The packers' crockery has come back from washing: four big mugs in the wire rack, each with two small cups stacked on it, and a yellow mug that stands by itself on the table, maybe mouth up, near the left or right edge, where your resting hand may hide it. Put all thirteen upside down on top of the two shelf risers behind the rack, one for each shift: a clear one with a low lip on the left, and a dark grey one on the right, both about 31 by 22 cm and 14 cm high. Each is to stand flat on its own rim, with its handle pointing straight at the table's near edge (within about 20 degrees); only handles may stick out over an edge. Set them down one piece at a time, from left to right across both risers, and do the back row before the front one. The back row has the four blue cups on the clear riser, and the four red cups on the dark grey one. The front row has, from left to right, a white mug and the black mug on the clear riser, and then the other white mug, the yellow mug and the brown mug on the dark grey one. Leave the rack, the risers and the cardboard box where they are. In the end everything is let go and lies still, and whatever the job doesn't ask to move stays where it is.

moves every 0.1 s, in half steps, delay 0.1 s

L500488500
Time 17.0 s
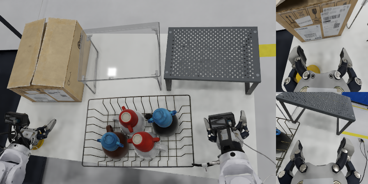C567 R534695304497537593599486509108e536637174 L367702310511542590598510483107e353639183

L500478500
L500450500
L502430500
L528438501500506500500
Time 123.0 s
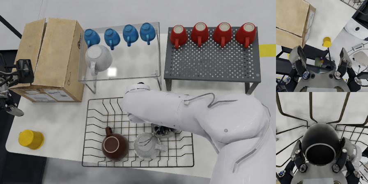C567 R488722304525597503510501401106e526612271 L373661311508600503537500407105e322594247

R500504496500500502474
R500504496500500500475
R500504496
R500504496
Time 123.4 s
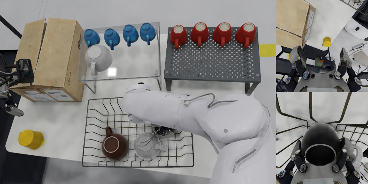C567 R488722304525597504510501401106e527612271 L373661311508600503537500407105e322594247

R502498496
R502492496
R502470498
R504446504
R502436508
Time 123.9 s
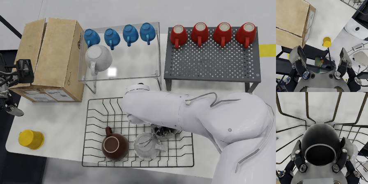C567 R488717302525597503510500401106e529610271 L373661311508600503537500407105e322594247

R500436508
R500456506
R500472506
R502486504
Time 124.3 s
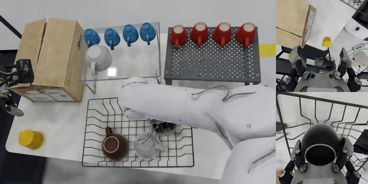C567 R488708303525597503510500401105e532606272 L373661311508600503537500407105e322594247

R500492504
R500496502
hold
R500498504
R500498504
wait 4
R502488500
R500476500
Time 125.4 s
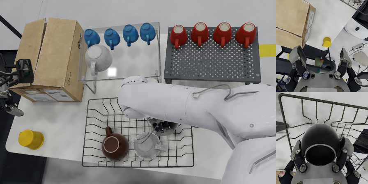C567 R488707303525597503510501401105e533604272 L373661311508600503537500407105e322594247

R498440502
R498408502
R495392514502492502490e520426509
R493394520502486502490e511420512
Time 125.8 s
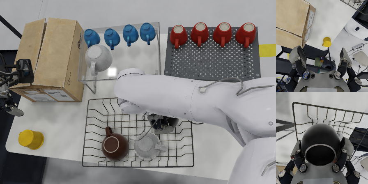C567 R488691303525597502512499401105e536596273 L373661311508600503537500407105e322594247

R484412549502464500490
R477430571502444498490
R468462582504438500490
R466484582504438500490e463480516
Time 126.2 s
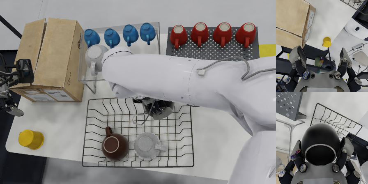C567 R484677316522597512547500412105e533584276 L373661311508600503537500407105e322594247

R469498571502442498490e441442521
R473496569502444496490
R479490575504440494490
R480490581504438494490e434450509
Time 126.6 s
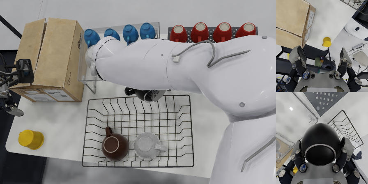C567 R477677329515597521577502437105e523576279 L373661311508600503537500407105e322594247

R478492583502432494490e436466507
R474494587502426496490
R474494591504424494490
R476492589504426494490
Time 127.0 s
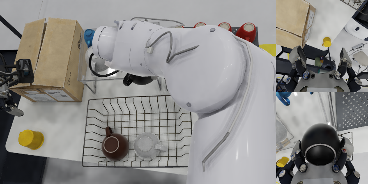C567 R470677345503596527598502481105e511572280 L373661311508600503537500407105e322594247

R480494579504438496490
R481500569504446496490
R490504542502466496490
R495506520500484498490
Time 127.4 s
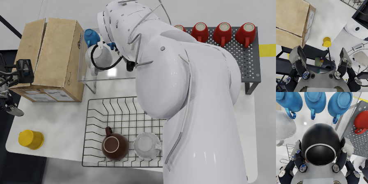C567 R465675359493595529598501520105e502575280 L373661311508600503537500407105e322594247

R500506506498494498490
R502506500
R502504498
R502504498
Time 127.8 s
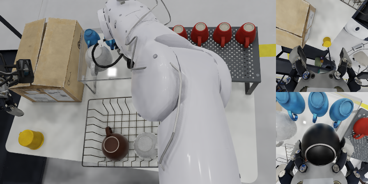C567 R465675360493596528598501522105e500577280 L373661311508600503537500407105e322594247

R502504498
hold
hold
hold
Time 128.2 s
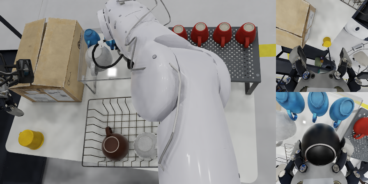C567 R465676360493596528597500522105e500578280 L373661311508600503537500407105e322594247

hold
R502502500
R502504500
R502516502
R502526502
R500536498
R498540498
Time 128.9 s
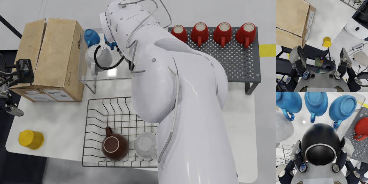C567 R466680360494596528598500522105e499581280 L373661311508600503537500407105e322594247

R498538500
R498534500
R498522500
R498512500
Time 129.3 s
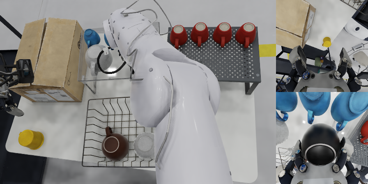C567 R465687360494596528598500522105e498586280 L373661311508600503537500407105e322594247

R500504502502500500514
hold
R500502498
hold
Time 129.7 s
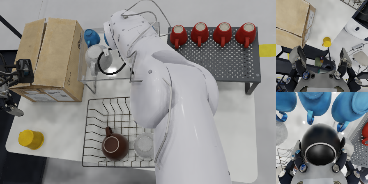C567 R465687360494596528598500522106e498586280 L373661311508600503537500407105e322594247

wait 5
R500488500
R500474500
R500444500
R500420498500498502500
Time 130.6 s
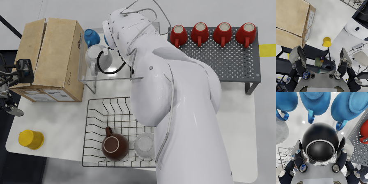C567 R466682360494596528598499522106e500581280 L373661311508600503537500407105e322594247

R499440472498492502500
R501476442498486500500
R501514398494478498500e564454493
R504528374492472496500e570466493
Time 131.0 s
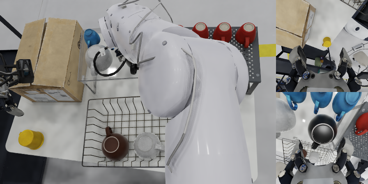C567 R466676349493596527595498532106e507569279 L373661311508600503537500407105e322594247

R500538360490472500500
R502538360490470498500
R506544358490470496500
R508548360492470496500e536510496
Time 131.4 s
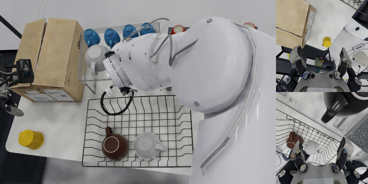C567 R466685321489598519586500551106e517566278 L373661311508600503537500407105e322594247

R508568358492470494500e530534503
R501586354490472496500
R502590362490474496500
R505586378492476494500
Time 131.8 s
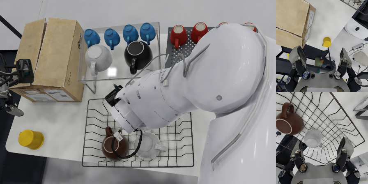C567 R468700294489599513574500568106e520572279 L373661311508600503537500407105e322594247

R502560420494484496500e494552506
R500534452494492498500e502536502
R499512482
R498504494
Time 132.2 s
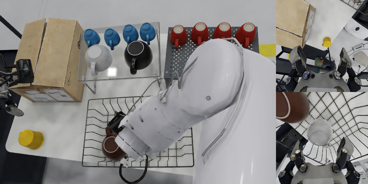C567 R468708283490599509568500573106e518579280 L373661311508600503537500407105e322594247

hold
hold
R496504500
R494508502500500498500
R494522502
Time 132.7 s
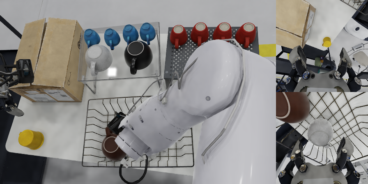C567 R468708283490599509568500573106e518580280 L373661311508600503537500407105e322594247

R494534500
R498546498
R500552498
R502550496
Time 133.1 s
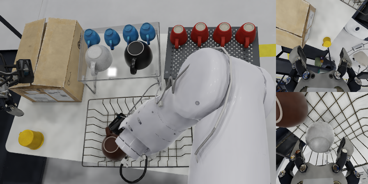C567 R467716284491599509569500573106e515586280 L373661311508600503537500407105e322594247

R500544496
R500528496
R500516496e504520498
R500508498500500500473e506512498
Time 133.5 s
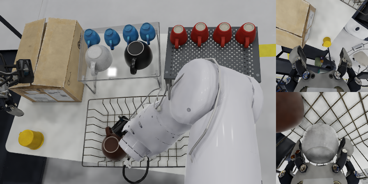C567 R467722284491599509568500573106e514591280 L373661311508600503537500407105e322594247

R500504498500502500473
R500500500500502500476
R500500500500500500476
R500502500500500500476
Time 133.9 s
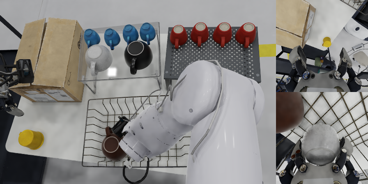C567 R467722283491599509568500573104e515591280 L373661311508600503537500407105e322594247

R500496500
R500488500
R500466500
R498446504
R496438506
R496436506
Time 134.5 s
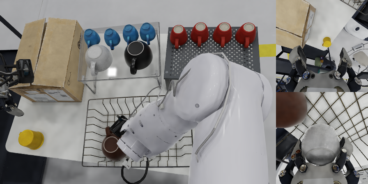C567 R468714283491599509568500573104e517586280 L373661311508600503537500407105e322594247

R498454504e522470497
R498472504e518486497
R500488502
R498494502
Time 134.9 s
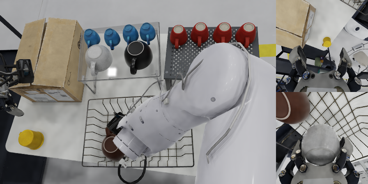C567 R468708283491599509569500573104e520581280 L373661311508600503537500407105e322594247

R498496502
R498496502
R498498502
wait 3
R504494508500504500490
R507490516500508500490
R524468545500528500490
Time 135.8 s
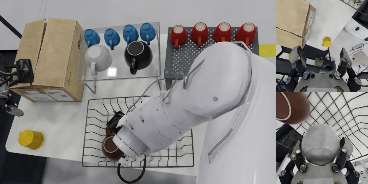C567 R468707284491599509570500571104e522580279 L373661311508600503537500407105e322594247

R539448570500544500490
R553430600502556500490
R557422610502562500490
R559418617504564502490e561482475
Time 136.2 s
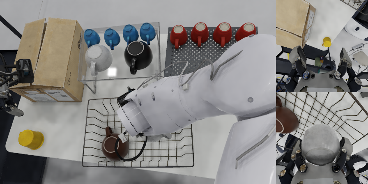C567 R478695301496599510592499540104e531575276 L373661311508600503537500407105e322594247

R559418615504564502490e551488478
R559420611502566502490
R557420612502564502490
R557430614504564502490
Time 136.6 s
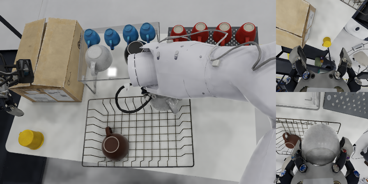C567 R490678323501599512600499494104e537572273 L373661311508600503537500407105e322594247

R559442613504564500490
R557478606502562500490
R550508598502558502490
R537550566500542500490
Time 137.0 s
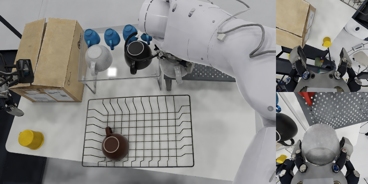C567 R503672345506599512587500451104e533575275 L373661311508600503537500407105e322594247

R522576543498526500490
R505586514498512500490
R500580500
R498554494
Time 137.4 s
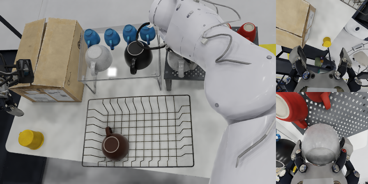C567 R506686351508599511581500441104e526586278 L373661311508600503537500407105e322594247

R498530496
R500510502500500500514e486498503
R498504502e488494503
hold
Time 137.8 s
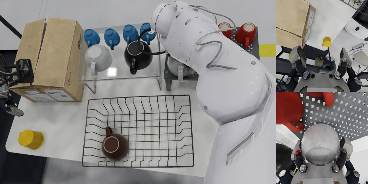C567 R505689350507599511581500441105e523589278 L373661311508600503537500407105e322594247

hold
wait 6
R500488498 L496506494500502502500
R500476498 L490514490500504502500
R504444500 L469556467498514502500
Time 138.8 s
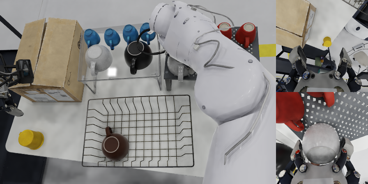C567 R505687350508599511581500441106e525585278 L372662310507600503536500407105e321594245

R504418498500498500500 L448594448498520504500
R519420479506486498500 L427636425494524508493
R534438458510474496500 L420656418494528508493
R557448423514458493500e605410437 L424648417492524508494
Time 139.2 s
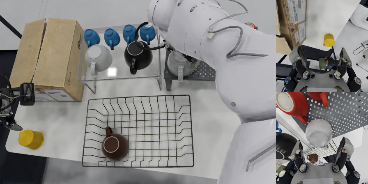C567 R508674346509599515586500450106e535573273 L359686300504600504518503402101e318595237

R570448403520448491500e620406411 L431630425492520508500
R579446388522444493500 L456582452494514504500
R575446387522442497500 L475544469496506502500
R567450397520452501500 L492514492
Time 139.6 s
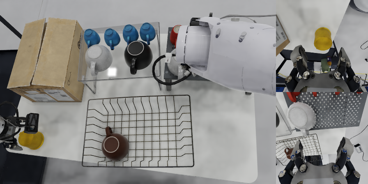C567 R523664325504594533600499490106e557560254 L349704290500600501507501400099e317597234

R556454411518458503500 L496506494
R534468444512474503500
R515480473506490504500e533520436
R506490492e517516471
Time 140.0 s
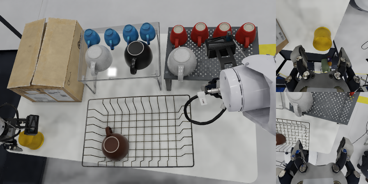C567 R531658313495591541599500512106e570558233 L349705290500600501507501400099e317597234

R500498496
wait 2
L500502498
L500504500
L500516500
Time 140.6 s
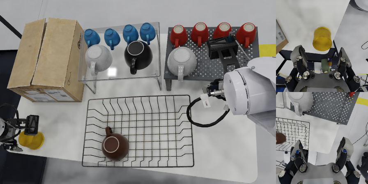C567 R531658313495591542599500512106e572559230 L349705289500600500507500400099e318598234

L502526500
L502538498
L502544498
L500540498
